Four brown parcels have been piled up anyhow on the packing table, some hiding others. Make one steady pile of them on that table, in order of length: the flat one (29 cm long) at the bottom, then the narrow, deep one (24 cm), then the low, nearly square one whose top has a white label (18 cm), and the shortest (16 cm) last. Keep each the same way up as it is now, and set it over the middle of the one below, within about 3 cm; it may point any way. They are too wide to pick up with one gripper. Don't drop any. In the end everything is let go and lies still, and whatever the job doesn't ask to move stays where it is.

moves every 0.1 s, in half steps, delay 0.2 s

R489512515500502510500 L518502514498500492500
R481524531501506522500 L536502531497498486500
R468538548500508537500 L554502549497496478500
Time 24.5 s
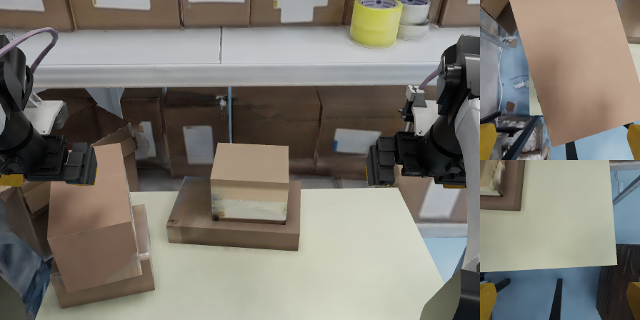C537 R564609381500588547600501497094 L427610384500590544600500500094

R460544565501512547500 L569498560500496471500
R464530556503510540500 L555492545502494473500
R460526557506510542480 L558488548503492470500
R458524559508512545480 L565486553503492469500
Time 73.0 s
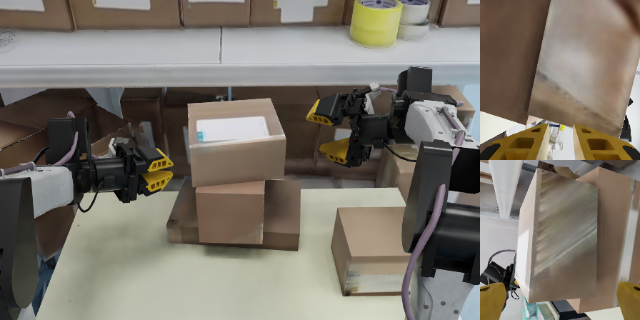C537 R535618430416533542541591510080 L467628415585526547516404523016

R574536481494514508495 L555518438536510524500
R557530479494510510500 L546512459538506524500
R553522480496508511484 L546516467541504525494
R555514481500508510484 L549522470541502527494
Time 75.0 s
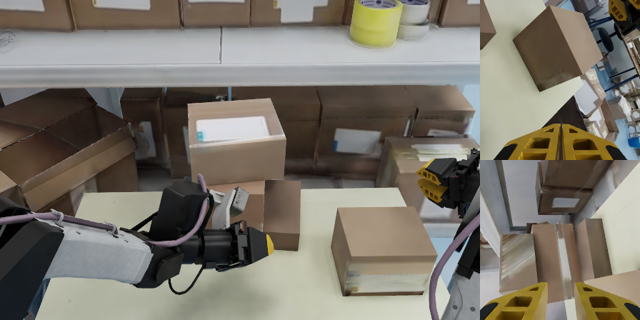C537 R587637418435529570526595484018 L515648384586538532550427453000

R534558486493508516500 L568518544540504515500
R526556488495506515500 L557518544536502514500
R518552488495504515500 L554514545534502513500
R514548491497504513500 L546510541531500509500
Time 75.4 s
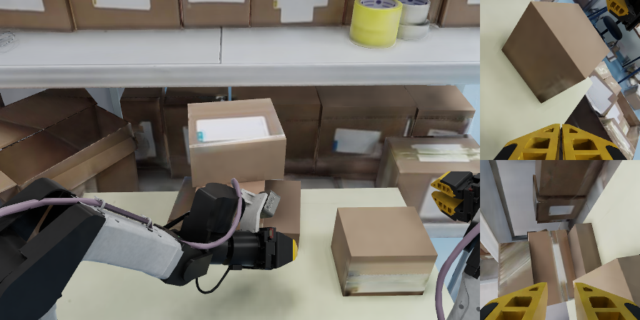C537 R593642415438529573521596480018 L525652387586541532551438440000

R509542494497502513500 L535506535526498506500
R507540494497502513500 L530508532522498505500
R505536497497502513500 L528506531520498506500
R503538495497502513500 L528506533520498506500
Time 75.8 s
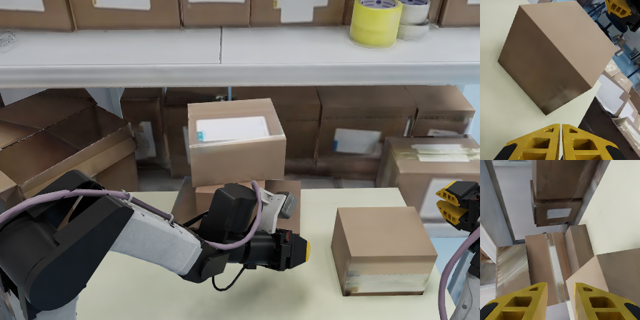C537 R595645413440529574519596478018 L530654389585541532551445434000

R503538495495502513500 L526506531519498504500
R503536495495502513500 L525510529517498504500
R503534495495502513500 L525510529517498504500
R501536496495502515500 L525508527515498505500
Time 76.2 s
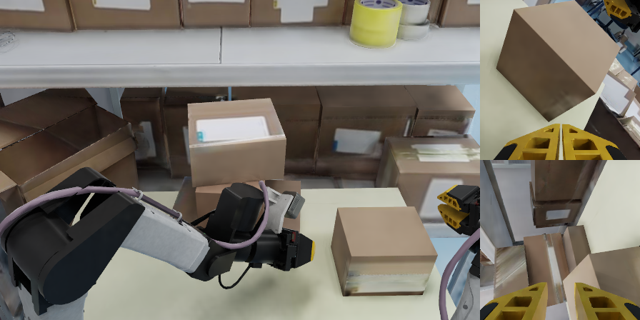C537 R596646413440529575519596478018 L533656390585541532550449431000

R501534498495500515500 L520504524515496503500
R500530500497500513500 L516502523513494503500
R500528500497500513500 L513502522511494504500
R498524500497500513500 L511504522511494502500
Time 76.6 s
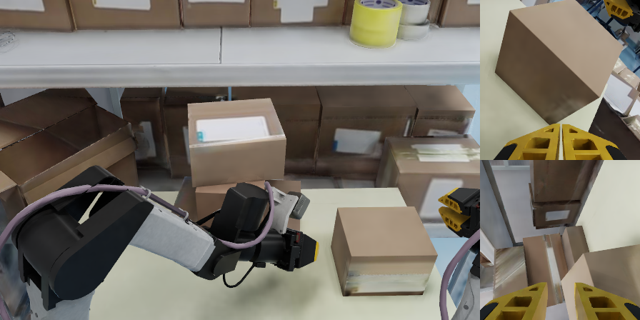C537 R596648412441528575517596477018 L534656391586541531550451429000

R498524500497500513500 L511504520509494502500
R498522500496500511500 L511506520509494502500
R498516499497500507500 L508504517509494502500
R500506500 L505500511506496501500
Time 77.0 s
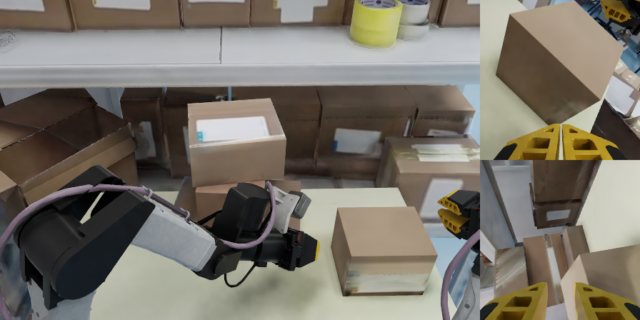C537 R596650412440527575514596477018 L535657392585541533551452428000

L502496508
L501496506
hold
hold
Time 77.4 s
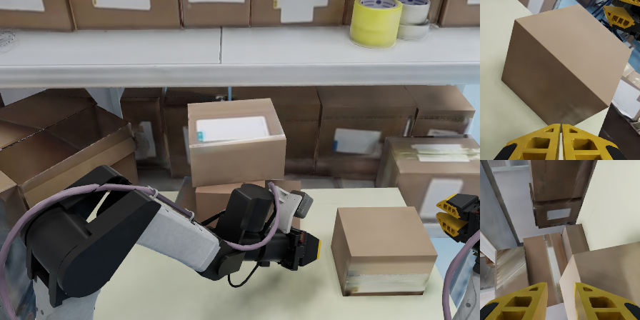C537 R596651412439526575512596476018 L536656394584541536552455428000

L500504498
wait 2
R499522488495504505500 L519516510505506505500
R499544476490506510500 L538528524512512507500
R490560465487508515500 L549538536517516510500
R482562465487508515500 L547540534519520510500
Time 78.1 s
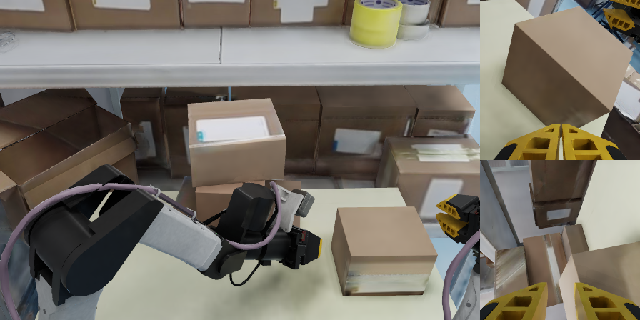C537 R596653410440526575510596475018 L538658396584541536552457426000

R477548472490506510500 L535530527516518509500
R481534482494504508500 L527522518512518507500
R480514494 L530514503507516504500
R472502502 L537512493501512504500
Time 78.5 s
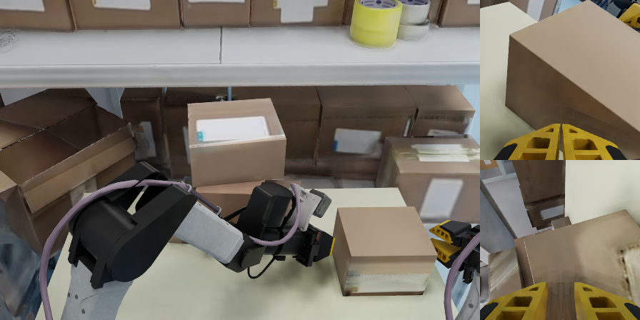C537 R592663405440527575500594467018 L545664403584541535550467419000

R472494502502498500500 L529508483498512500500
R479480507504496499500 L520504473496514499500
R473468506505492503500 L522492464497518497500
R462466505504490507500 L532478460500520492500
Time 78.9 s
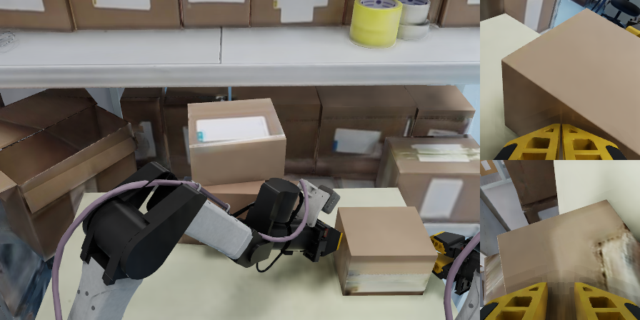C537 R590667403441526576496594465018 L548663406585539535548470418000

R462466505504490507500 L532480460500520492500
R464466504505490505500 L532480460500520492500
R464466506505490505500 L532480460500520492500
R464466506505490505500 L532480460500520492500
R462448503504490509500 L530462460500520492500
R459430501503490512500 L530446460498520492500
R459408501503490514500 L528430461497520495500
R456392498500490516500 L524412460495518497500
R454368498499488521500 L519384457497518497500
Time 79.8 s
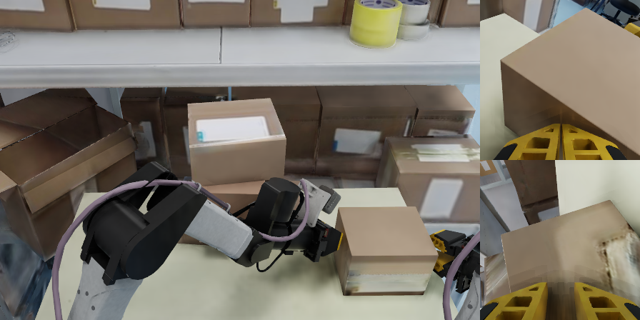C537 R591664403442528577499594465018 L549663406585540534548470417000

R452354497497488523500 L519356457499518494500
R454384496499488523500 L519364465502516489500
R454384494499490521500 L516348474505514487500
R451378493499490521500 L513342475505512487500
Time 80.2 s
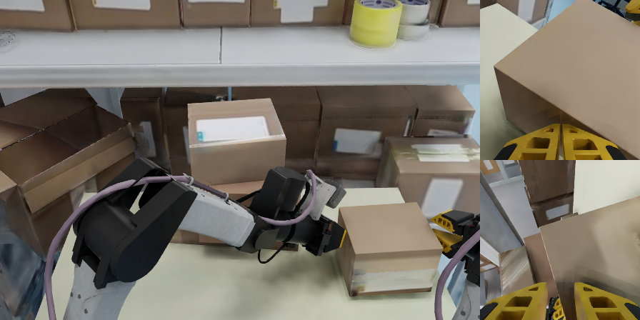C537 R591648404442527576499594466018 L549655403583547530548468418000

R451394493499490521500 L513360475507514484500
R449376493500490518500 L511340477508514482500
R447368494500488518500 L507330476508514482500
R447390494498488519500 L509348477508512482500
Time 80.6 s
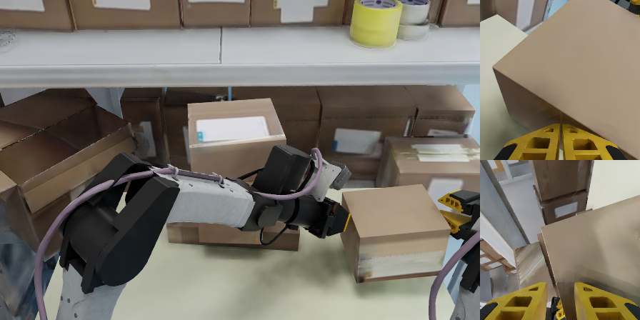C537 R591639404442527577498594466018 L549647403582548529548467419000

R441378495500488518500 L503334477510512481500
R437370492500488518500 L497328478510512481500
R439388492500488518500 L497348480510512481500
R431376493502486516500 L492336481512512479500
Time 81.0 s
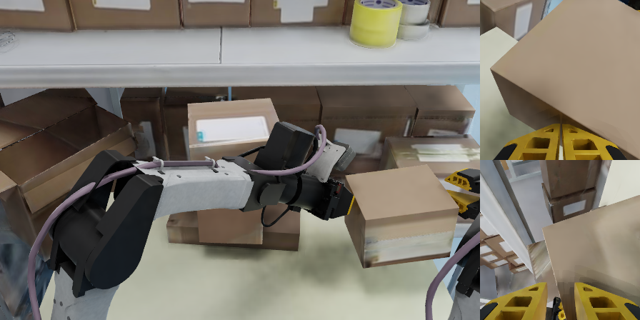C537 R591627405441527576498594465018 L549636403582550528548467419000

R424370493500484518500 L487332478510512479500
R431388493498486519500 L491350478510512479500
R423380493500484518500 L485340479509512477500
R416378493498484519500 L479336478509514477500
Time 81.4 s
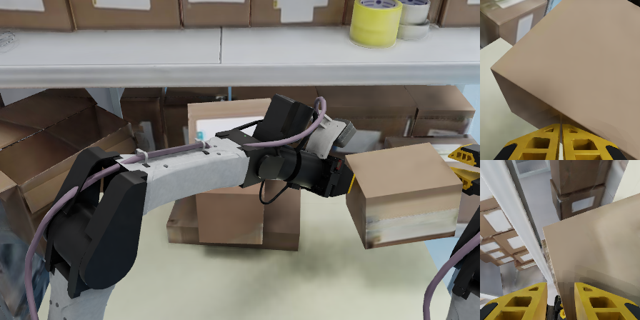C537 R589614407440526576500595467018 L548624405582549529549467419000

R420394492498484519500 L482356477509514477500
R411386496502482516500 L475348479511514475500
R403384496500480516500 L468354477509514477500
R388368503503478514500 L454344480509514475500
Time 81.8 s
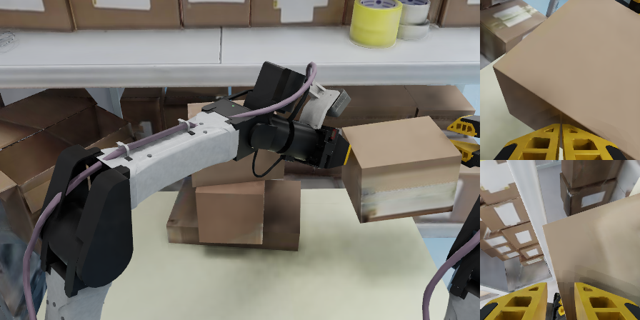C537 R586603409438525575499594467018 L544612408583546531549466420000

R401388498505480511500 L467362475511516477500
R397400499503478514500 L463366472509518477500
R388398503505476511500 L455370467509520475500
R373382509510474506500 L444364472508520473500
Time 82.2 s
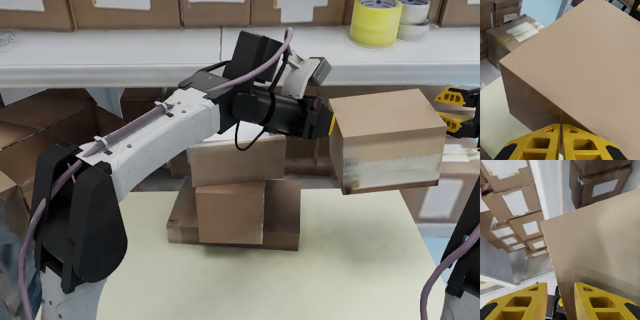C537 R578592412434523572498594467018 L536600413584543534550465421000

R388402503510476506500 L459388466509520477500
R392416502510476506500 L464396459509522477500
R396422503510478506500 L466400452507524478500
R394418504513478503500 L466404450507526478500
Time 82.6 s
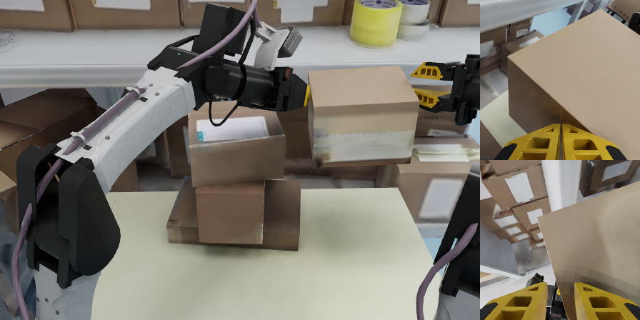C537 R567584416429522567497594466018 L526591419584538538551463423000

R382416507515474501500 L455394455511524477500
R379418509516474500500 L453394455513524475500
R389424509516476500500 L462400449511526477500
R389442517515476501500 L459404448513526476500
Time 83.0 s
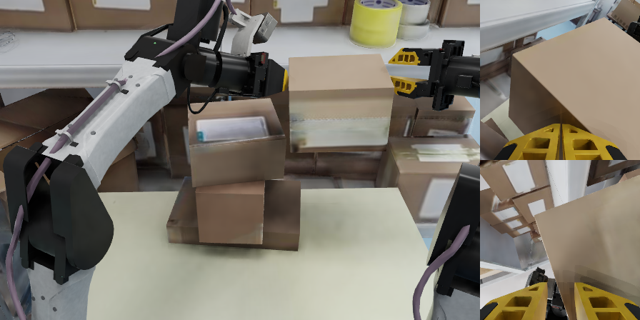C537 R556577419425520563498594467018 L516586424585535541552461424000

R390448521513476503500 L457402448513528476500
R396452522515478501500 L465412445513528476500
R393456525516478500500 L461412447515526476500
R393458527516480500500 L460414450515528476500
